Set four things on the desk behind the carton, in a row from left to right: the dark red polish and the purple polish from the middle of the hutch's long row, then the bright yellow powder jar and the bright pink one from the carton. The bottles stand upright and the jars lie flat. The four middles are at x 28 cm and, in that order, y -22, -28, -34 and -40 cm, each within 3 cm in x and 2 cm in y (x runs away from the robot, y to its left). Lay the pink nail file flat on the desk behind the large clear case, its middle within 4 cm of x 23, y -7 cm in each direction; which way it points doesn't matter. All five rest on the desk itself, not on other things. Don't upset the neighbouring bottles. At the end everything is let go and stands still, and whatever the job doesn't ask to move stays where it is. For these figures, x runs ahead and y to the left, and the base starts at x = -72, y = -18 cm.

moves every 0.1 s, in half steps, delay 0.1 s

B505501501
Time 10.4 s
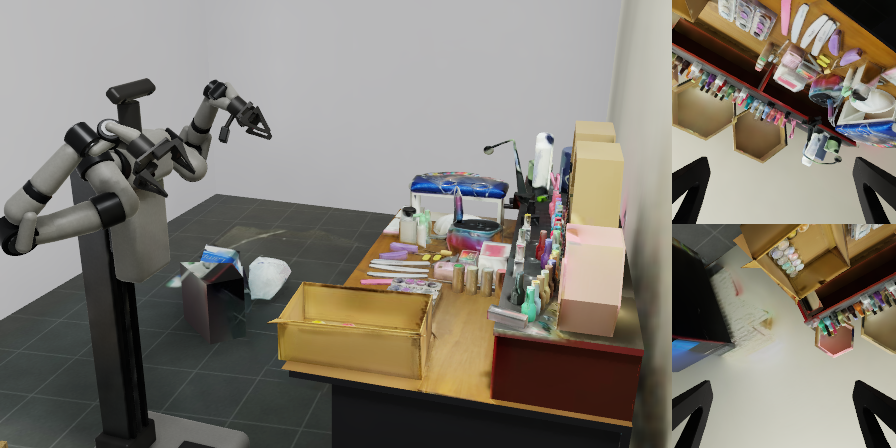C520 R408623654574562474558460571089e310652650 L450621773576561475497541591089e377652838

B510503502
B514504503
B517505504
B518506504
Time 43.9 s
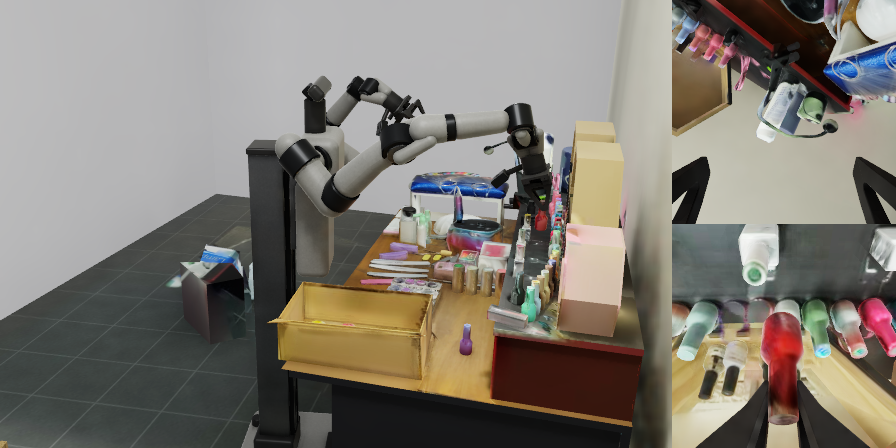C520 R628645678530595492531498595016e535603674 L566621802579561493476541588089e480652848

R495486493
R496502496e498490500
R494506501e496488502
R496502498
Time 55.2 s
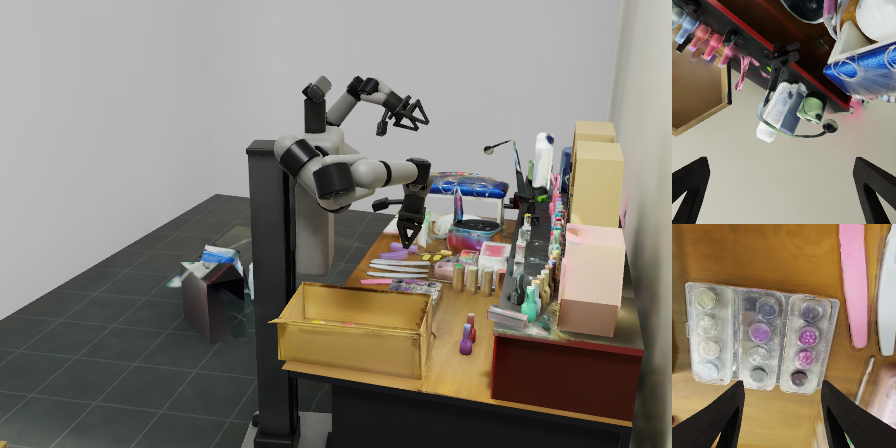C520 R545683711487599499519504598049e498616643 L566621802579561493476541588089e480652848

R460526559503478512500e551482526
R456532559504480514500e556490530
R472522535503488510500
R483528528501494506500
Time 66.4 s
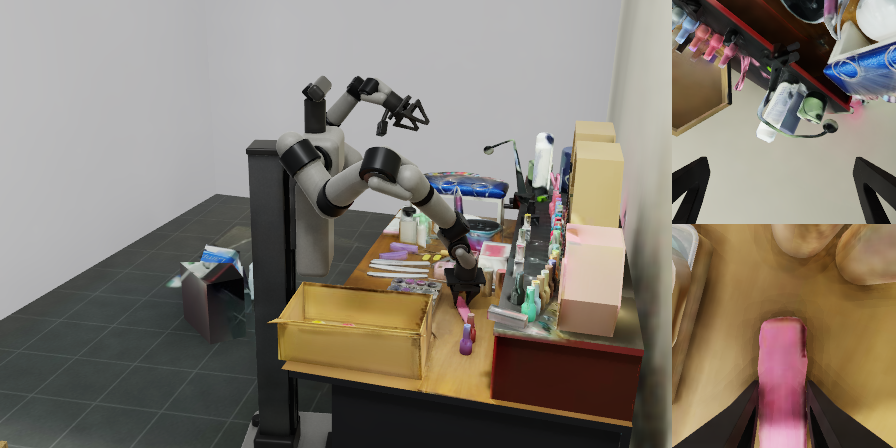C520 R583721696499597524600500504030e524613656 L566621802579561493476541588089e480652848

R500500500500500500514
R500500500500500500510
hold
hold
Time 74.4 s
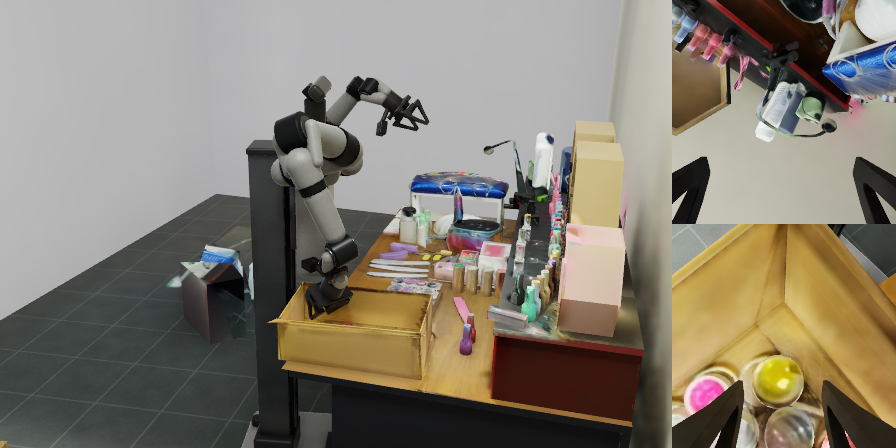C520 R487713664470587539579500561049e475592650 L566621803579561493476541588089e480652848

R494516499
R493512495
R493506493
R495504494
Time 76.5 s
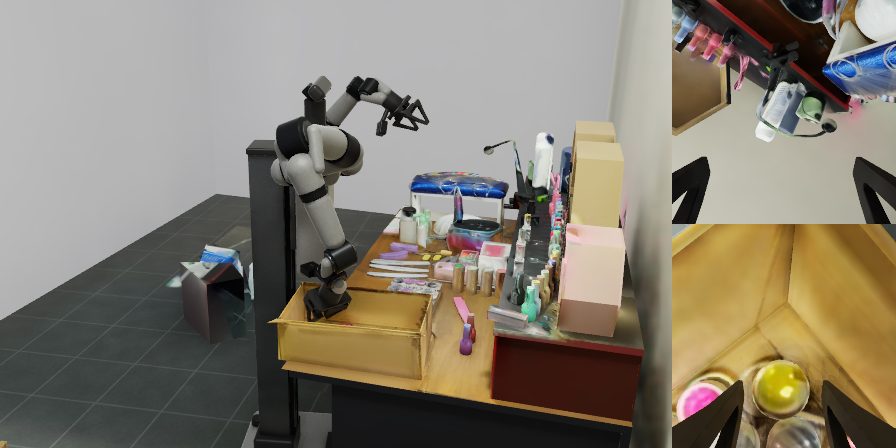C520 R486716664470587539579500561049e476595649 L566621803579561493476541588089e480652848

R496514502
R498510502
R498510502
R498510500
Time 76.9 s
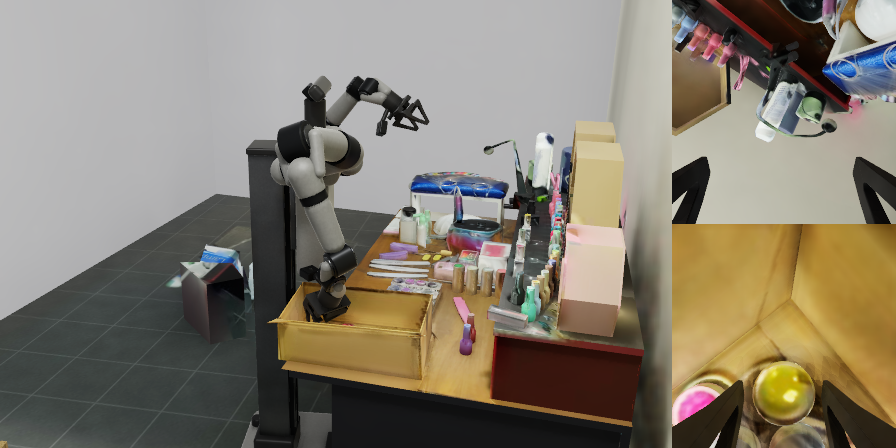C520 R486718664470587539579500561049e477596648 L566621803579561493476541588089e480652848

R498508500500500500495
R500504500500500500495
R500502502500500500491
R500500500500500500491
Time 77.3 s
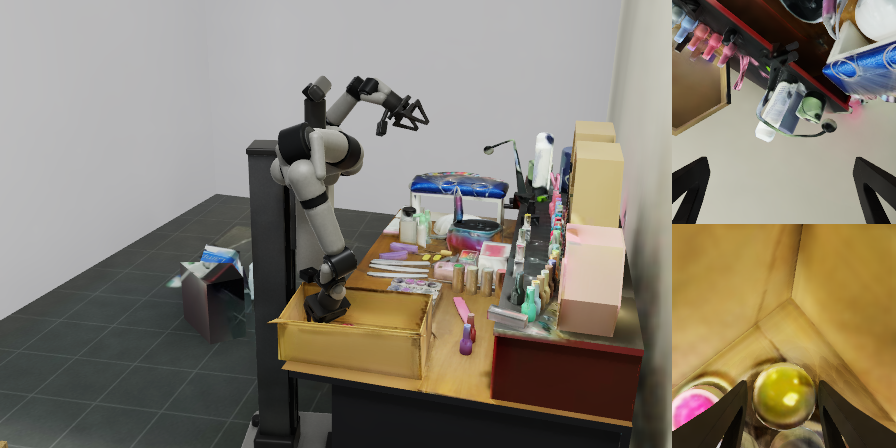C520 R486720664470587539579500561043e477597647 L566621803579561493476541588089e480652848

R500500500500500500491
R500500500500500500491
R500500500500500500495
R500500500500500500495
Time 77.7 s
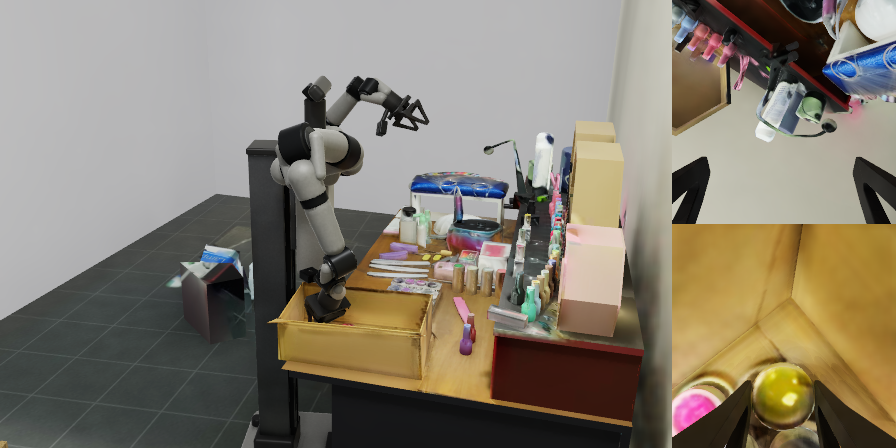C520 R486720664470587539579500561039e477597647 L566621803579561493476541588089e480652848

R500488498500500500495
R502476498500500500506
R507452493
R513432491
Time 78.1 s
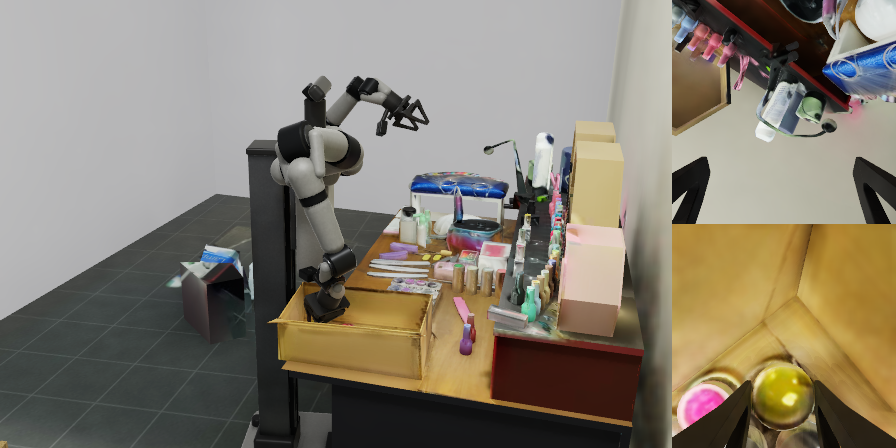C520 R485717663470587539580501560039e477595648 L566621803579561493476541588089e480652848

R522414479
R529404469
R530402464
R527404467
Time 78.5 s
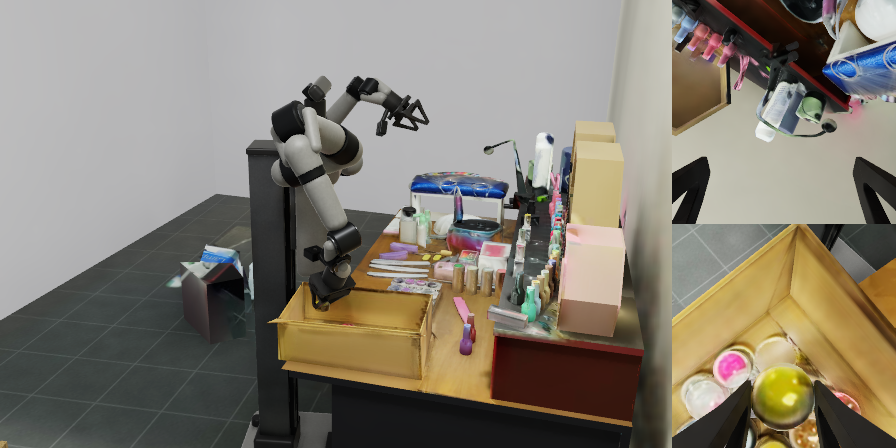C520 R489700659470586540580500560039e474585654 L566621803579561493476541588089e480652848

R521420472e503458530
R515434472e509466525
R503464490
R498488500
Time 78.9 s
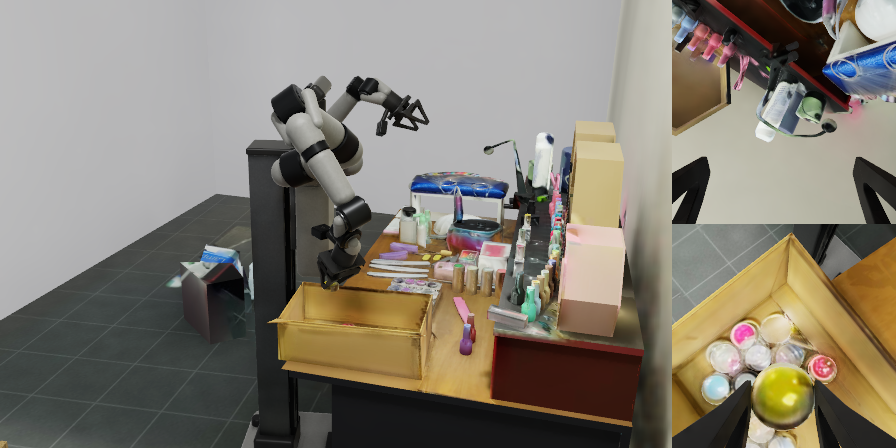C520 R494686653470587539579500561039e474578659 L566621802579561493476541588089e480652848

R498496502
R498498504
R498498502
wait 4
R512496497500506500500
R525496491498514500500
R542496477496524500500
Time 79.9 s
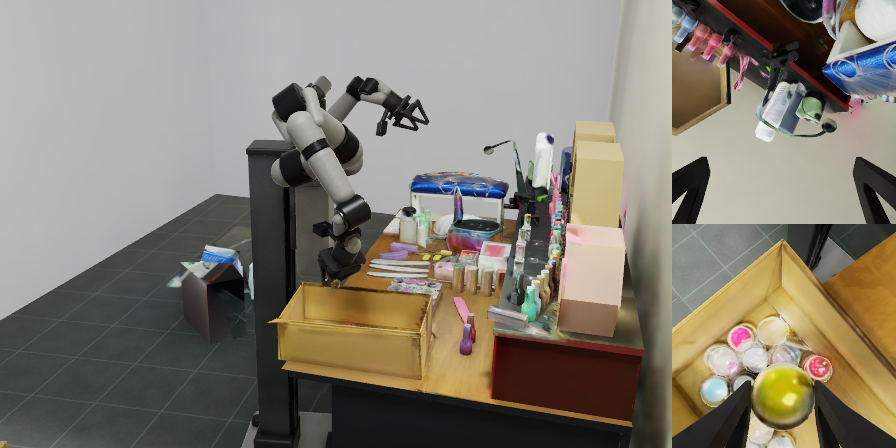C520 R496685653472587541582499558039e475578659 L566621802579561493476541588089e480652848

R549496470496530502500
R557498466494534503500
R559500467494538503500
R559498465492538503500
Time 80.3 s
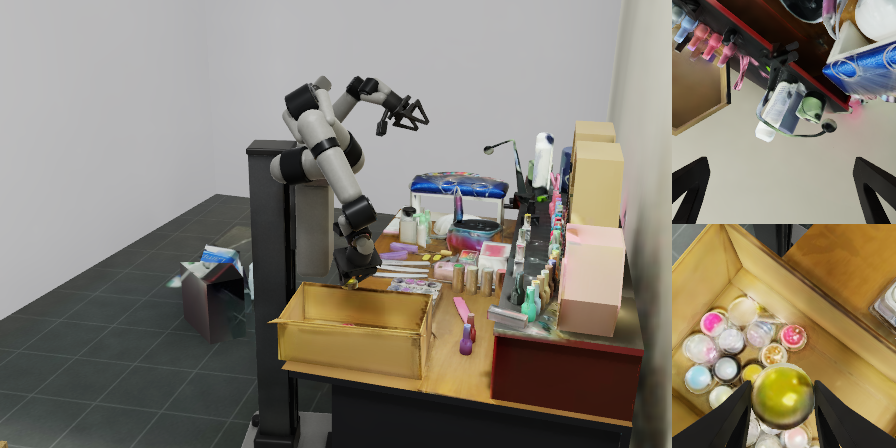C520 R507683649482587546593499538039e482578658 L566621802579561493476541588089e480652848

R558498463492536505500
R558498463494536503500
R558498463494538503500
R557498466494538505500
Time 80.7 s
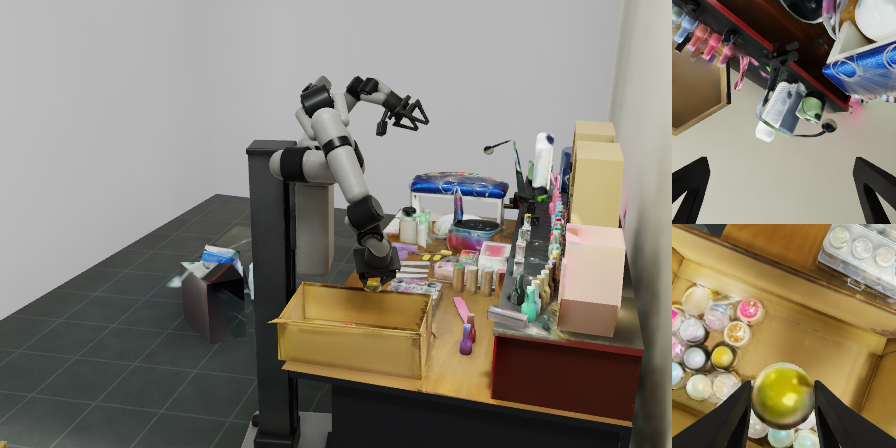C520 R521682643495588547599499511039e490578659 L566621802579561493476541588089e480652848

R561496465494536503500
R559498465494536503500
R561496465494538503500
R536498480496522502500
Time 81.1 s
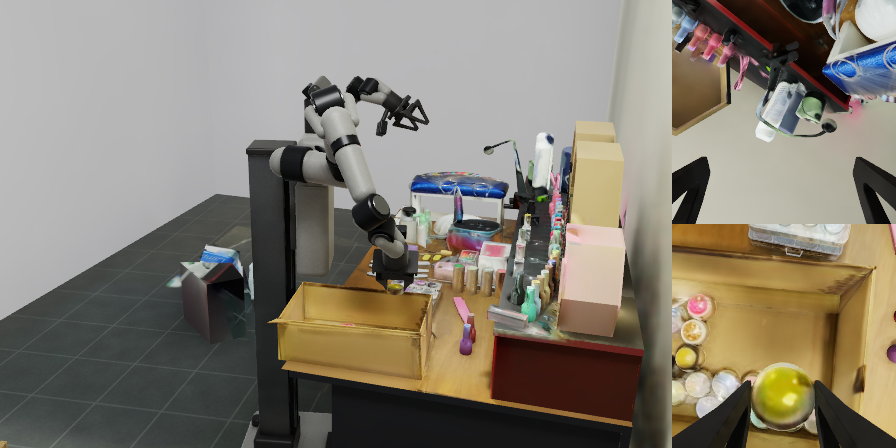C520 R535681636508589545599500483039e494579660 L566621802579561493476541588089e480652848

R534498480498518504500
R549498474498526504500
R550496476496522500500
R546498477498518502500
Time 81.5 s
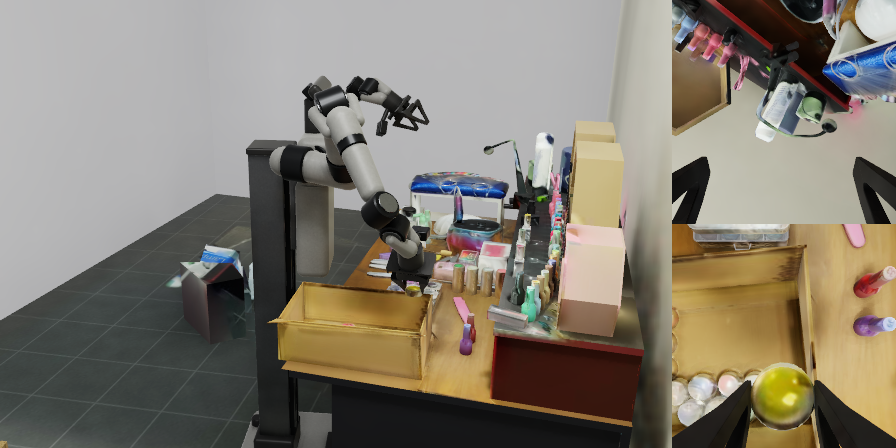C520 R544680632515590541594500467039e496579660 L566621802579561493476541588089e480652848

R553498472498520504500
R559494471498518500500
R555502474500512502500
R557508471500506504500
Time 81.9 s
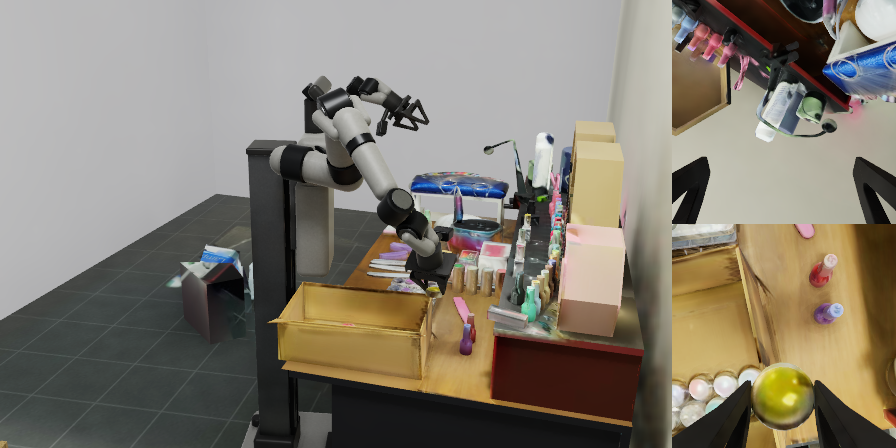C520 R556678626520591537589499455039e499581658 L566621802579561493476541588089e480652848

R548506479
R532532484
R530556485
R519550492
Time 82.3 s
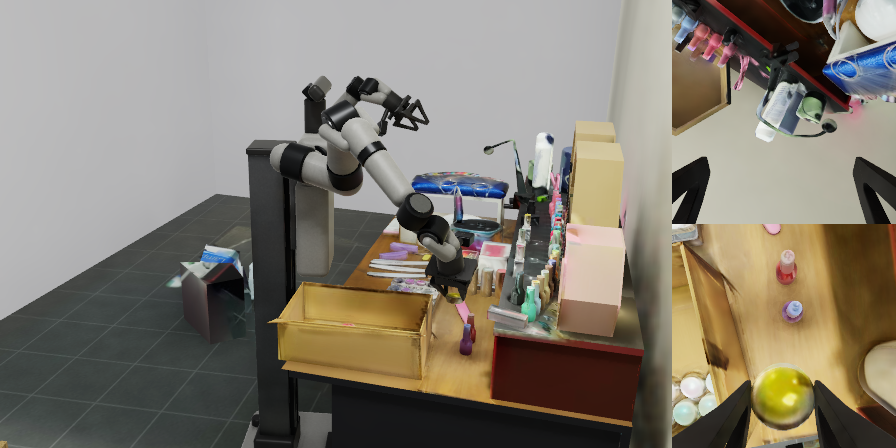C520 R566681621520591536589499454039e502588654 L566621802579561493476541588089e480652848

R502556496
R500564496
R500554498
R494560499
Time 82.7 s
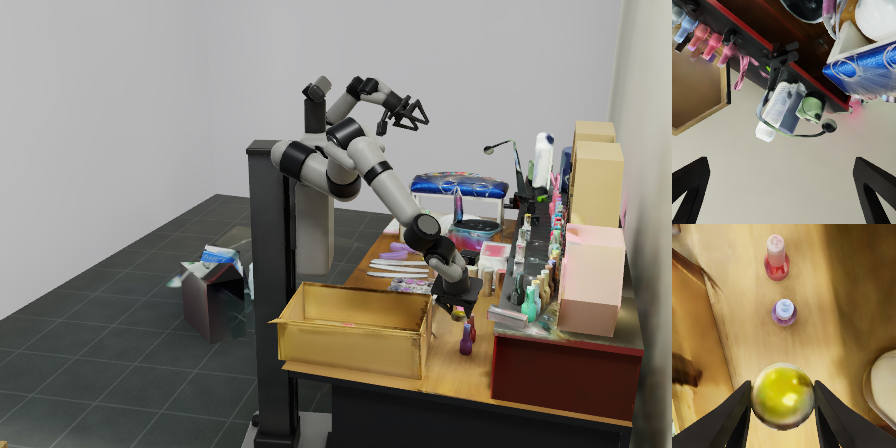C520 R568692621519591538589500454039e504596650 L566621802579561493476541588089e480652848

R500566496
R500552500
R496556496
R507554491
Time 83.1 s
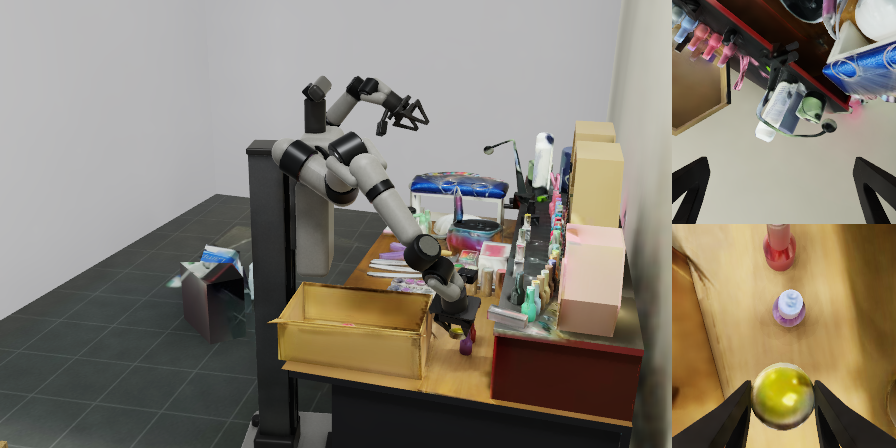C520 R568703621519590538589501454039e505604647 L566621802579561493476541588089e480652848

R508544495
R497542494
R501536492
R506530495
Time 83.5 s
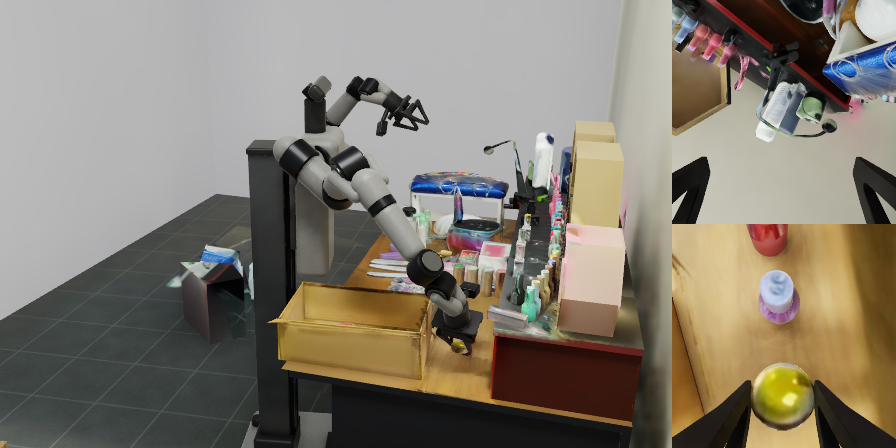C520 R570711620519591538589501454039e506611645 L566621802579561493476541588089e480652848

R501528494
R500518496
R500514498
R502514498
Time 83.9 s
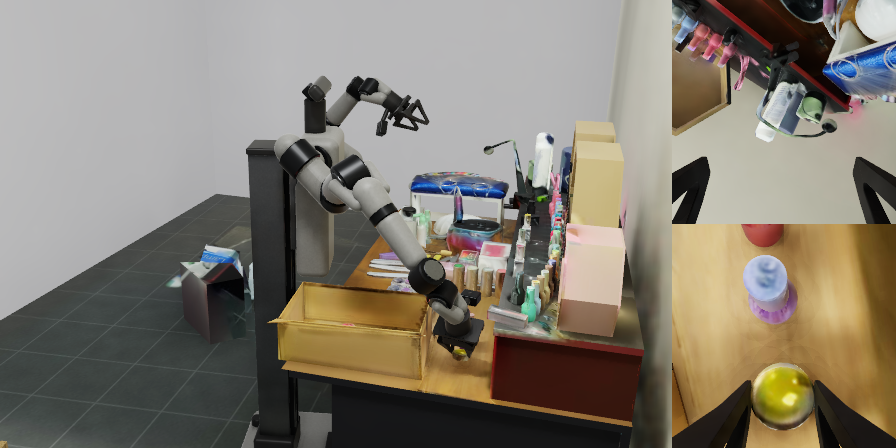C520 R571715620519591538589501455039e507616644 L566621802579561493476541588089e480652848

R500516498e489518493
R498518496e487518493
R498518496
R496512496
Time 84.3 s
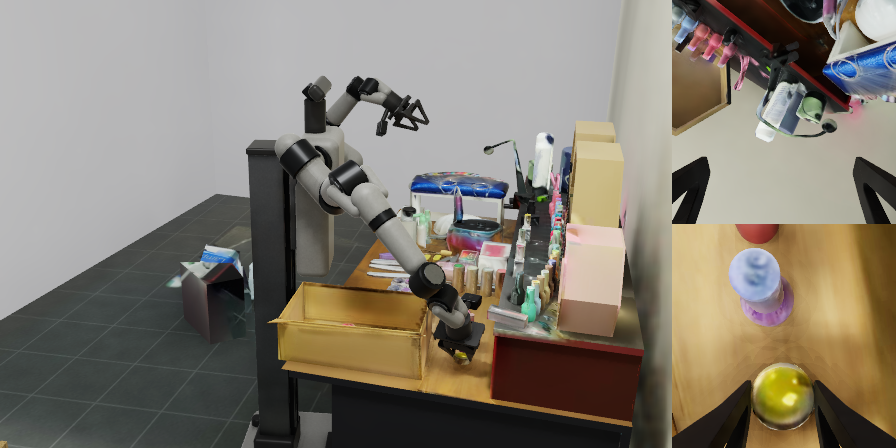C520 R571718620519590538589500454039e506618643 L566621802579561493476541588089e480652848

R496506498
hold
hold
hold
hold
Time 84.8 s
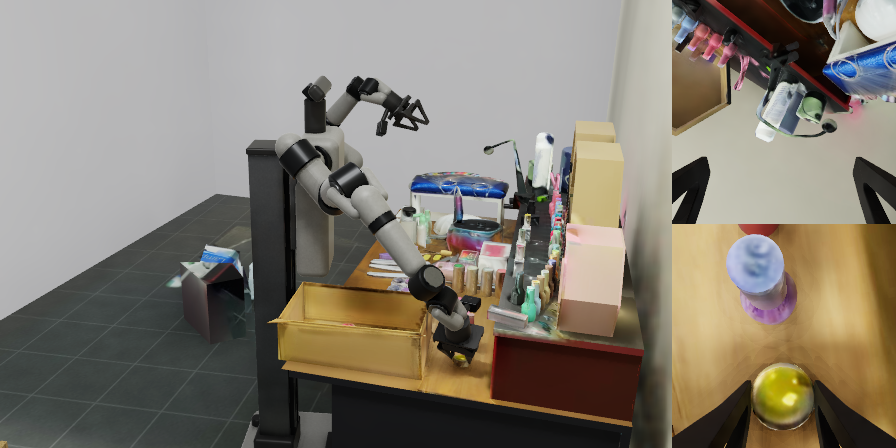C520 R571719620519591538589501454039e506619643 L566621802579561493476541588089e480652848

hold
hold
hold
hold
R502500500500500498514
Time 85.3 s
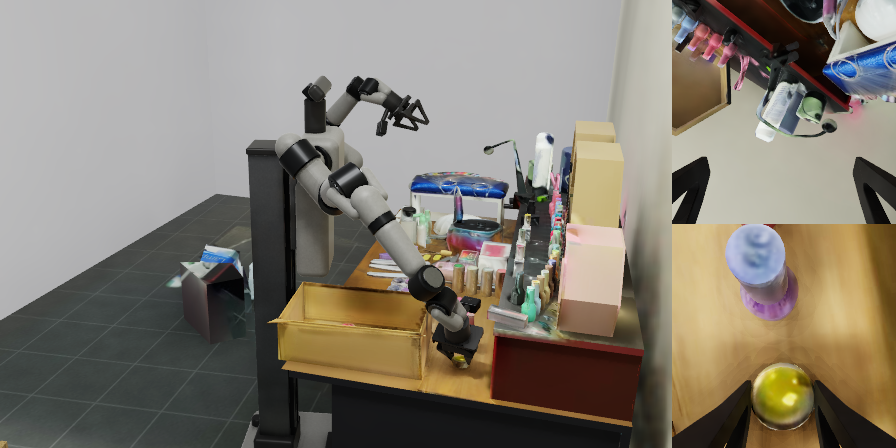C520 R571719620519591538589501454039e505620643 L566621802579561493476541588089e480652848

R502498500500500498512
R500498500500500500507
hold
hold
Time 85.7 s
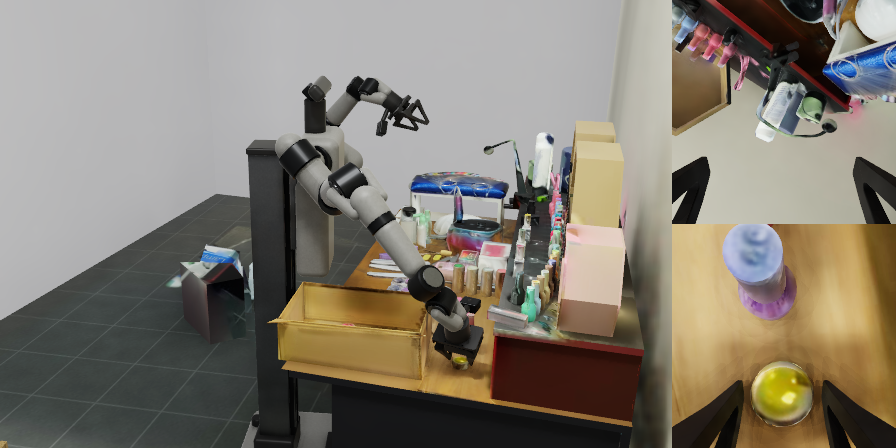C520 R571719619519591537589500453049e505619643 L566621802579561493476541588089e480652848

hold
R500482500
R500462500
R494442503
R483432510
R487412510
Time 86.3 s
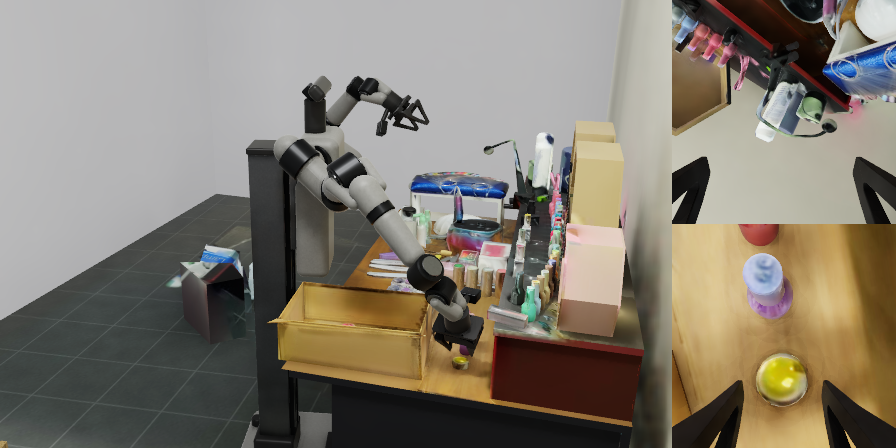C520 R569712619520591537588500452049e504612644 L566621802579561493476541588089e480652848

R497394508
R505380508
R505376508e475424527
R477394513502484498500e466436524
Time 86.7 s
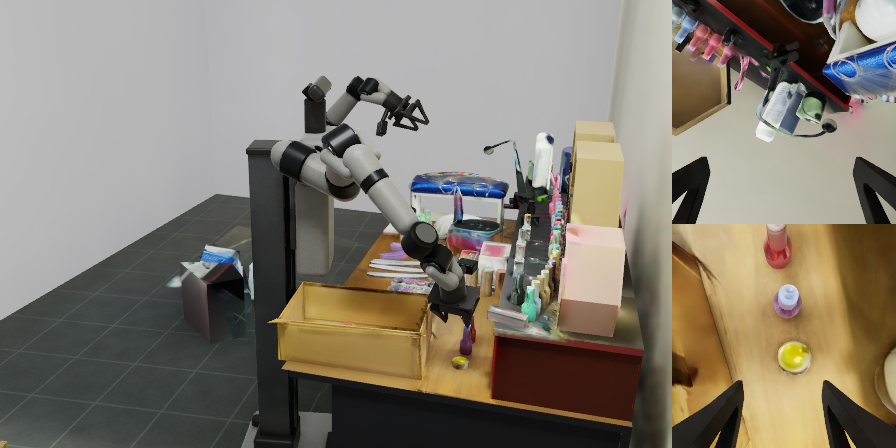C520 R567692620519591537588500452049e501597648 L566621802579561493476541588089e480652848

R452412517504474498500
R432454522504468502500
R430484524504466502500
R452498519502476502500
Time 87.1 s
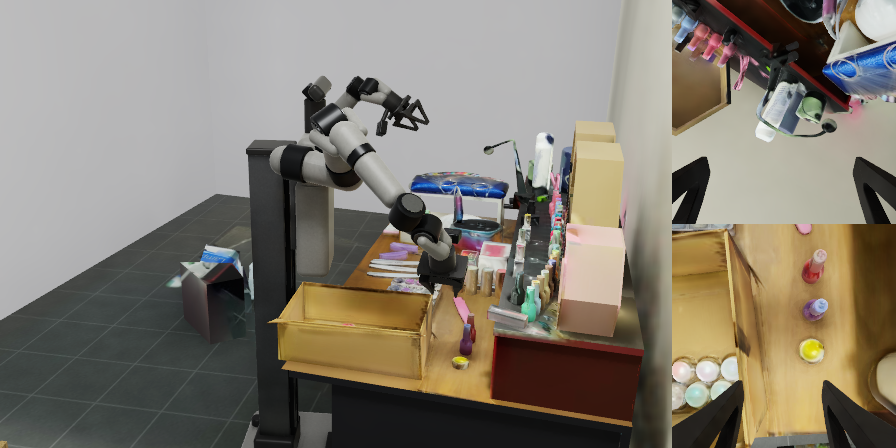C520 R558678622514590540595500469049e495588652 L566621802579561493476541588089e480652848

R450504518502476502500
R440500523504468500500
R451500515504478500500
R451502513502478500500
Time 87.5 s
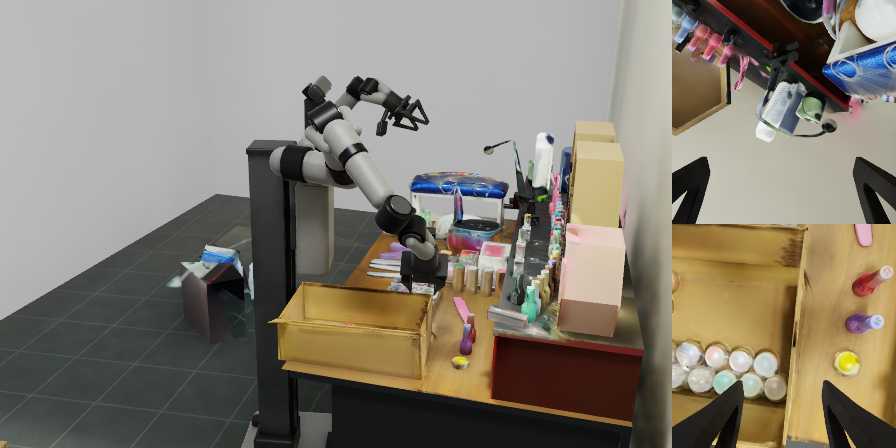C520 R546678625504590543599502487049e493586652 L566621802579561493476541588089e480652848

R440500519504470498500
R451502511504480500500
R455502511502478500500
R443500512502470498500
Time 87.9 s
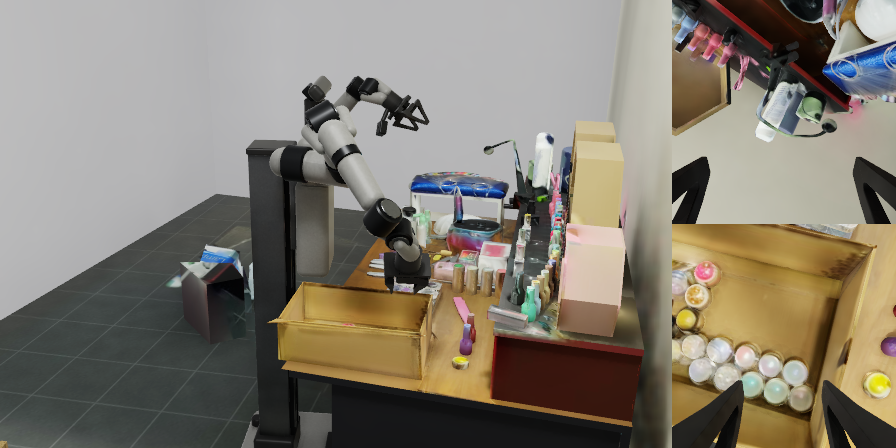C520 R535679629496589545600503504049e492586652 L566621802579561493476541588089e480652848

R455498511502480500500
R453500511504480500500
R441500517504470498500
R453502513504478500500
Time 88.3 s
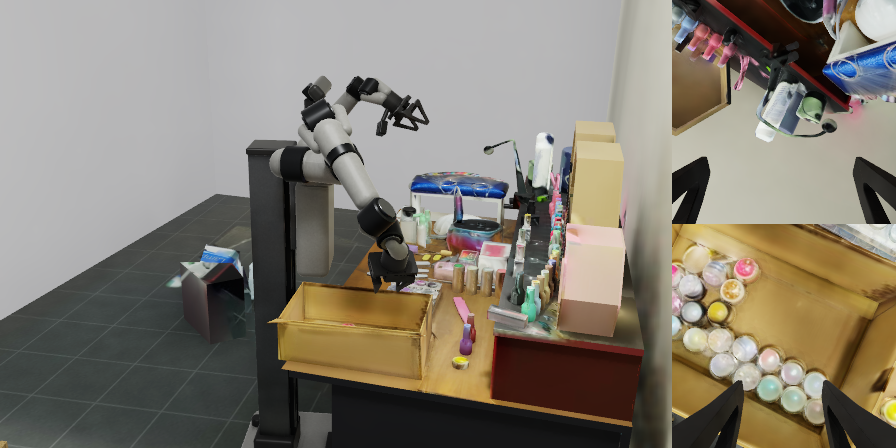C520 R525680631487589544597503522049e489585653 L566621802579561493476541588089e480652848

R457500515504478498500
R442498521504470498500
R454498517504478500500
R462500522506476497500
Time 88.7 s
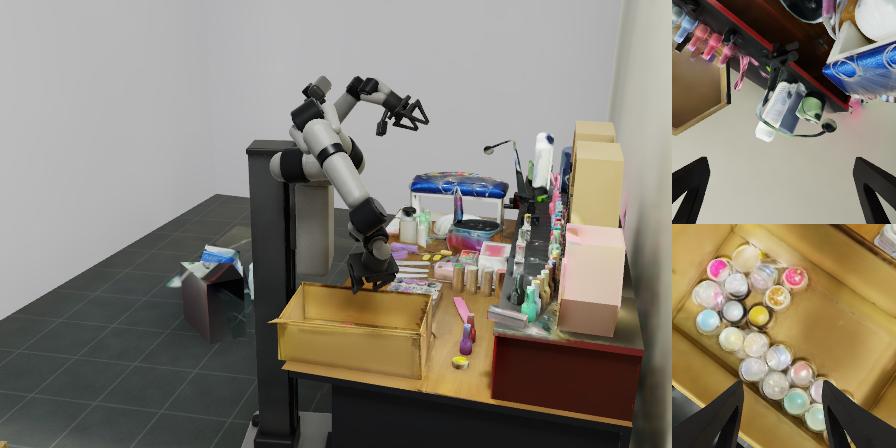C520 R513680632479589541592504538049e484585652 L566621802579561493476541588089e480652848

R446500522506470497500
R454500521506478499500
R462504522506478497500
R451508526506472497500
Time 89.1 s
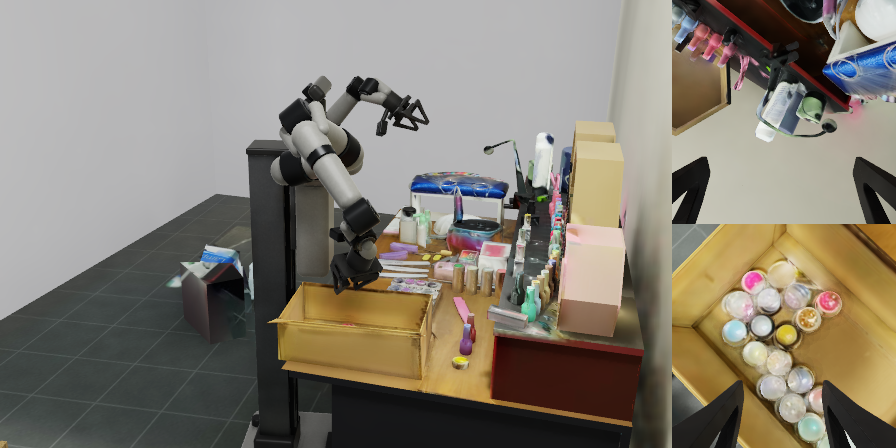C520 R503681634472588538585503553049e477585653 L566621802579561493476541588089e480652848

R449510526506476499500
R472512523506482497500
R478516523504486498500
R475520525504490500500
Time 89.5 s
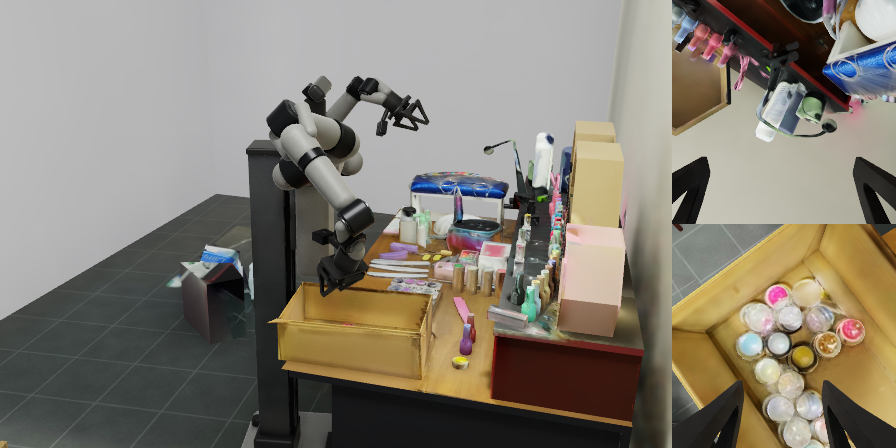C520 R494684638467587536576502565049e471586653 L566621802579561493476541588089e480652848

R484518518502492498500
R489514511502494498500
R491508511
R495508511
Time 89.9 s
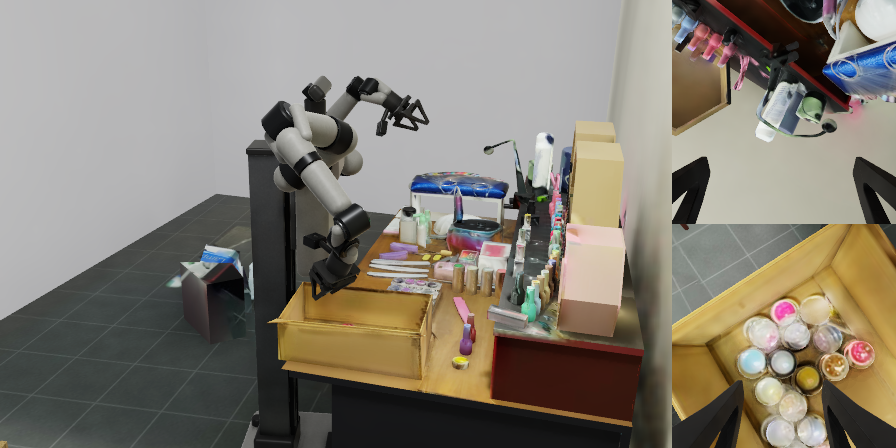C520 R490687640465587535573501569049e469587653 L566621802579561493476541588089e480652848

R495512511
R493514511
R495514511e510498499
R495512511e510496499
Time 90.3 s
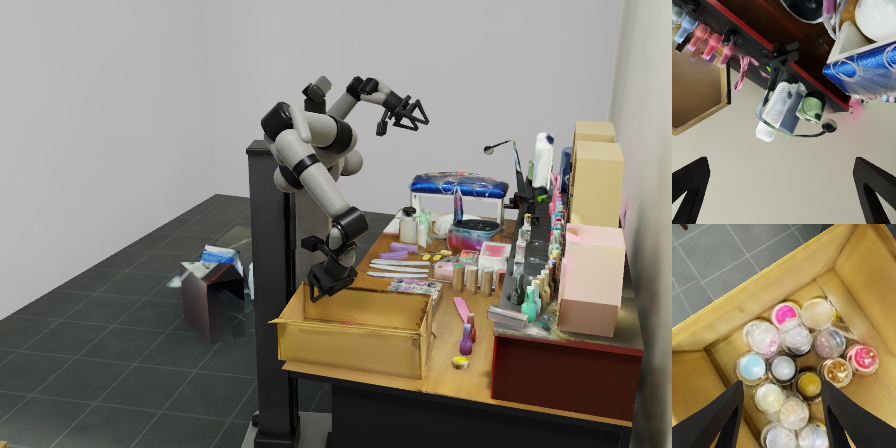C520 R489690641466587535572501569049e469587653 L566621802579561493476541588089e480652848

R493508509
R494502503
R496500502
R496500502
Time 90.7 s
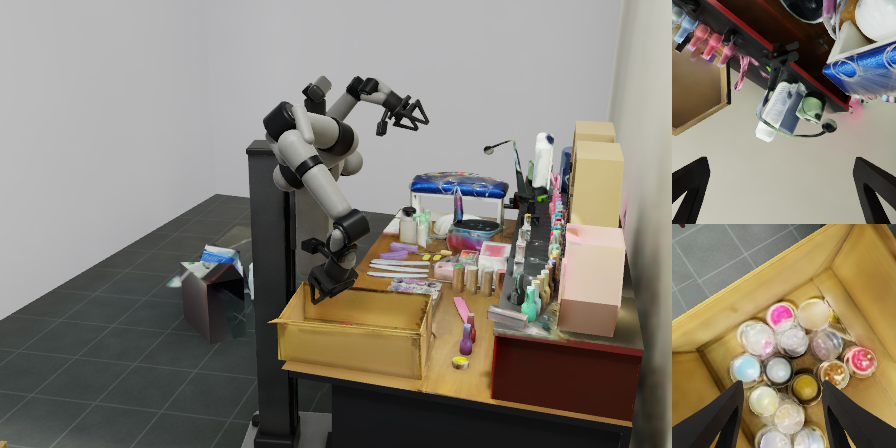C520 R489691642466587535572500569049e470587653 L566621802579561493476541588089e480652848

R496500504
R496500502
R496500502
R496500502
R498500504
R496500504
R498500502
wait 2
R498500502
R491514513
R486528520
R480544534
R480554536500498500500
R487538530
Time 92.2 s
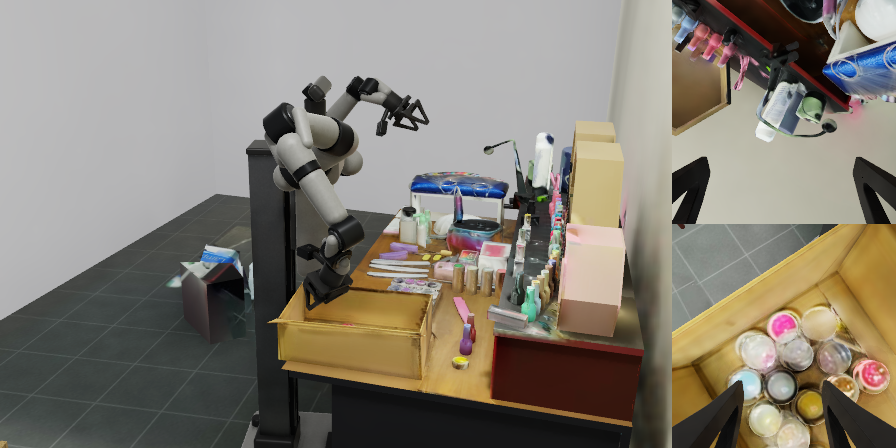C520 R485697646466587534573501569049e470588653 L566621802579561493476541588089e480652848

R487536526
R486542522
R483536526
R488530521
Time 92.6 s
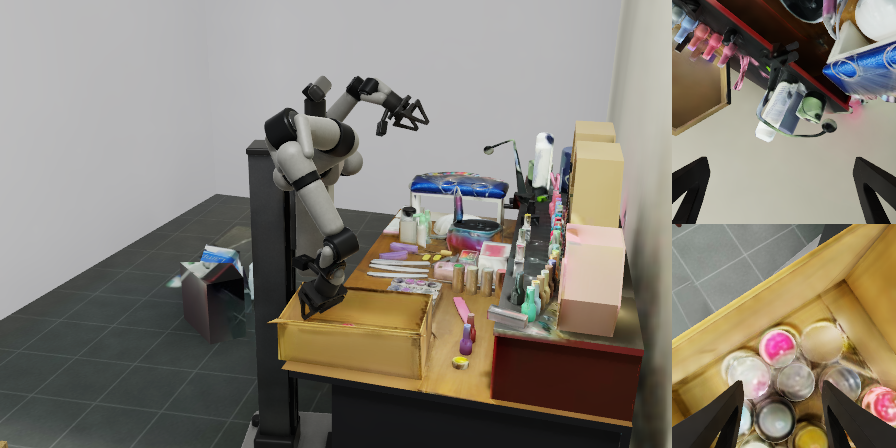C520 R482706650465587534572501569049e470591652 L566621802579561493476541588089e480652848

R492528515
R488526517
R490522515
R495516511
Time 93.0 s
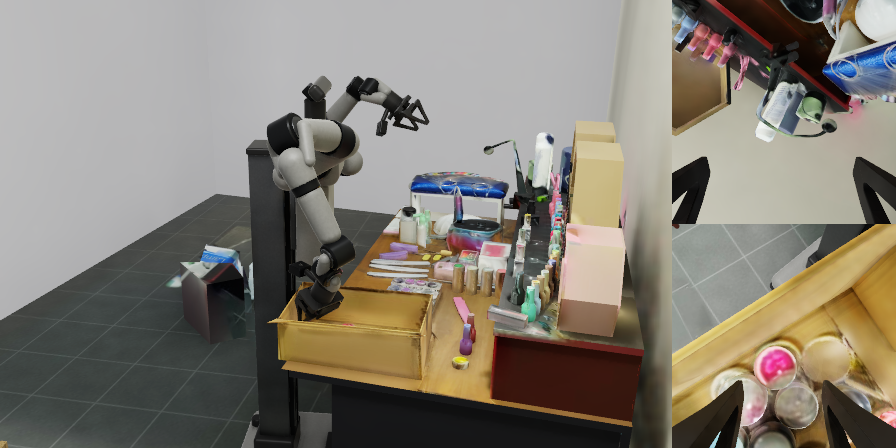C520 R480711652465587534572501569049e472593650 L566621802579561493476541588089e480652848

R493514509
R493514507
R491514507
R491514505
